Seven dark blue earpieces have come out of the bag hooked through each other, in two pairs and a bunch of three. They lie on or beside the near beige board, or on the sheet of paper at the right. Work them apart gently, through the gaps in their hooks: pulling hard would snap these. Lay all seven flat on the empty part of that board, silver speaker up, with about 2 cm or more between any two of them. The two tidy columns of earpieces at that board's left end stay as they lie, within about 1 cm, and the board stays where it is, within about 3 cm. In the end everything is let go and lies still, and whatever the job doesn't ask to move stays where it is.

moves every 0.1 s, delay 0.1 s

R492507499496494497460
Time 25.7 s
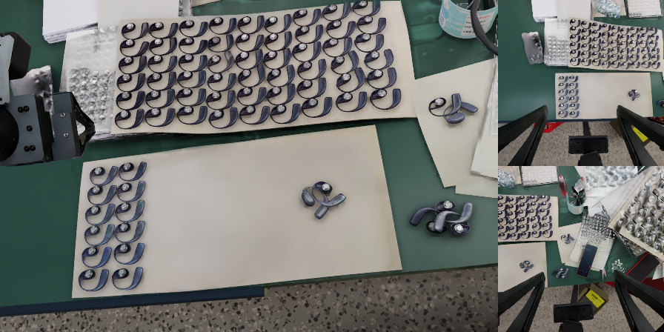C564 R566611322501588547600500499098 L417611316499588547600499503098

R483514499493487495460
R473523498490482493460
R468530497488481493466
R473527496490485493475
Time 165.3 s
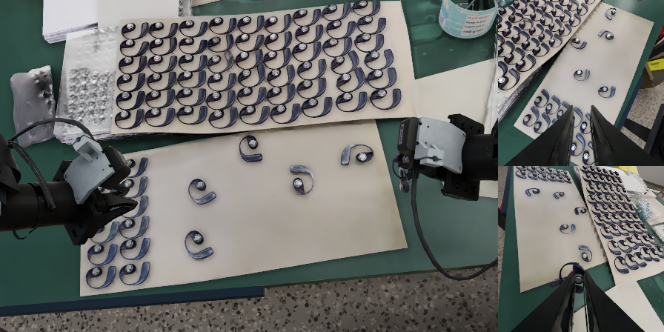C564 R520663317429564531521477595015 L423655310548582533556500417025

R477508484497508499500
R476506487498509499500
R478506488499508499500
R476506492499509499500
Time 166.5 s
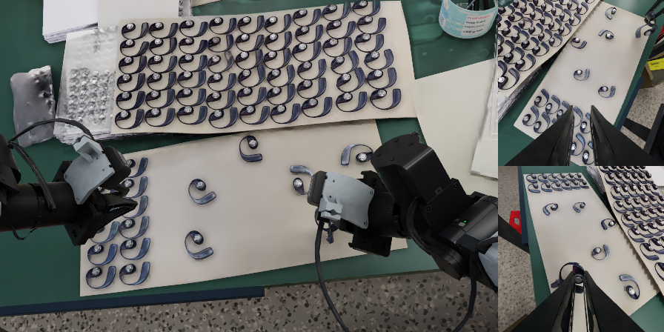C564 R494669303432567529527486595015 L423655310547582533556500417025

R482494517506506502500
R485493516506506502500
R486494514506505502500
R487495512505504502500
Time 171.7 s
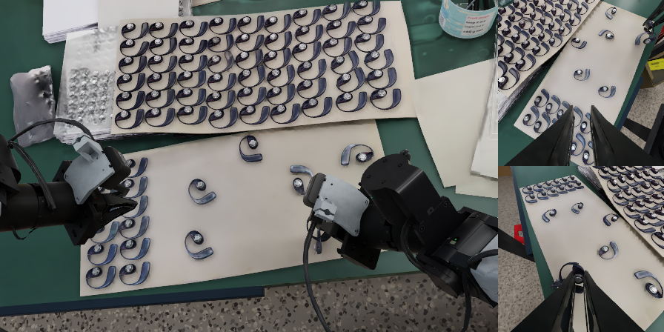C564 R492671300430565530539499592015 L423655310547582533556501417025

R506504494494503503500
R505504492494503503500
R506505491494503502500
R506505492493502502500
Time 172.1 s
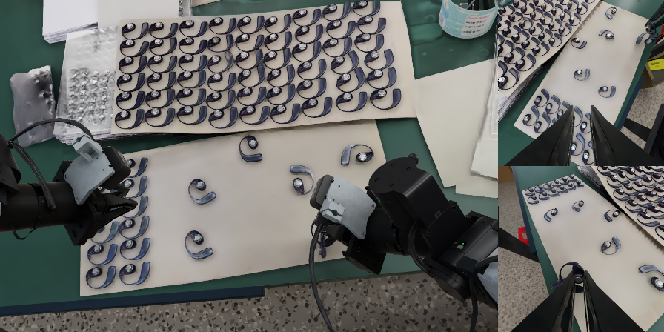C564 R494672298429564528540504591015 L423655310547582533556501417025

R506505492493502502500
R506506492494502502500
R506508492492500501500
R507508494490499500500
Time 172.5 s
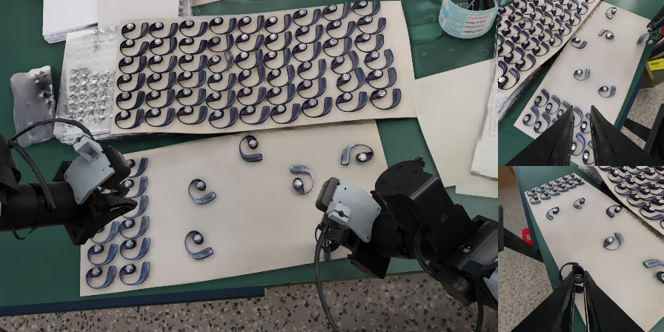C564 R495673297428564526541509591015 L423655310547582533556501417025

R508509496489498499500
R506508495490497498500
R503504498491495498500
R503501501492493498500
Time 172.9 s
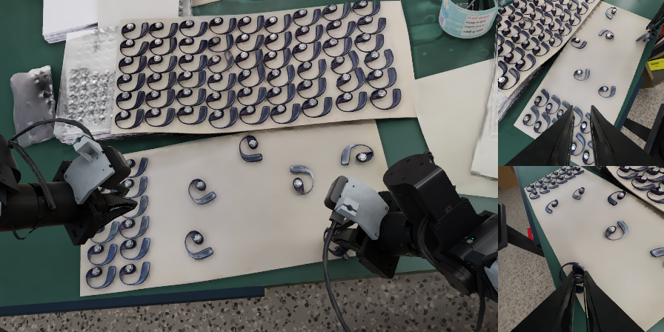C564 R498675296429568519540517590015 L423655310547582533556501417025

R504501503492493497500
R505502500492492497500
R505503498492492496500
R506504498491492496500
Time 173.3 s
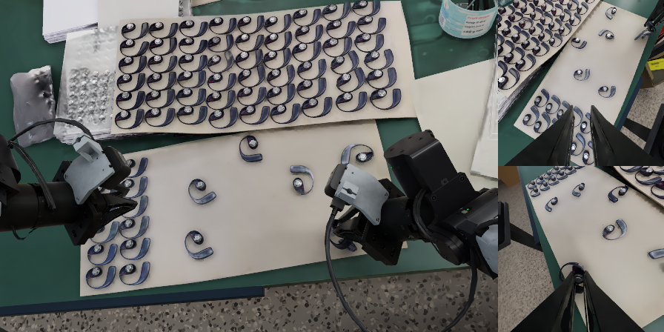C564 R499675299430571511537522590015 L423655310547582533556501417025

R506504499491492496500
R507503498491492496500
R507503497491492496500
R507504497491492496500
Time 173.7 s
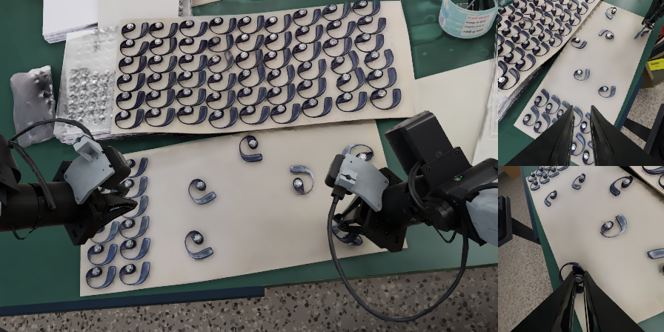C564 R501675301432573504533526591015 L423655310547582533556501417025

R507504497490492496500
R507504496491492496500
R507504496491493496500
R508504495491493496500
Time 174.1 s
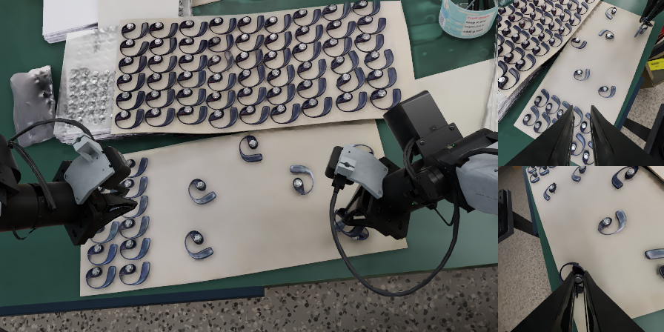C564 R502676303436576495528530591015 L423655310547582533556501417025

R508505496491493495500
R509505496490493495500
R507504495491494496500
R508504494491494496500
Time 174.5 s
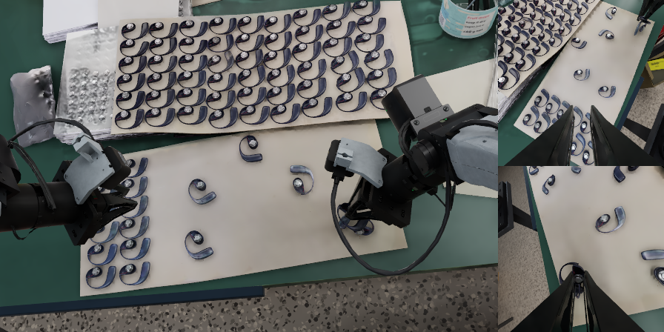C564 R504676305439578488525533591015 L423655310547582533556501417025

R508504494491494495500
R508505497491494495500
R509505498491494495500
R509505495492495495500
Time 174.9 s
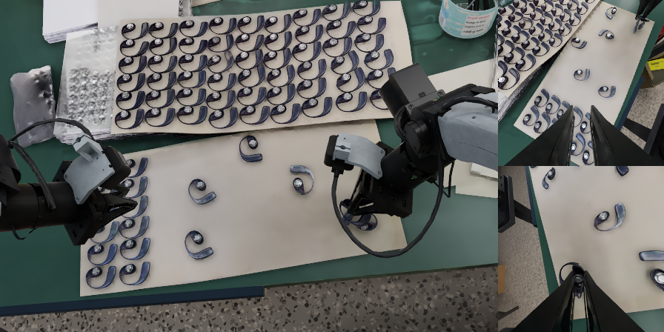C564 R505677307442579482521536591015 L423655310547582533556501417025

R508505492493497495500
R507504490494498496500
R506504491494499496500
R505504492495499497500
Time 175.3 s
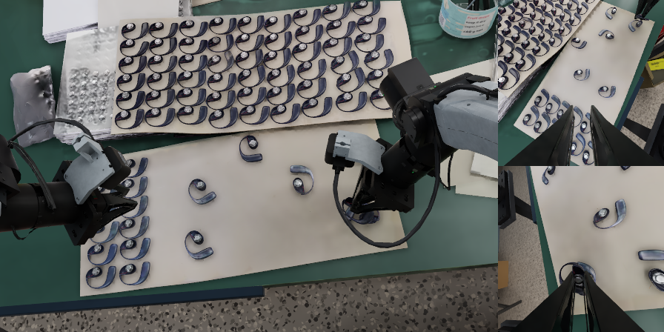C564 R506677307443580479519537591015 L423655310547582533556501417025

R505504493495499497500
R504503494496500498500
R503502496497500498500
R502500498
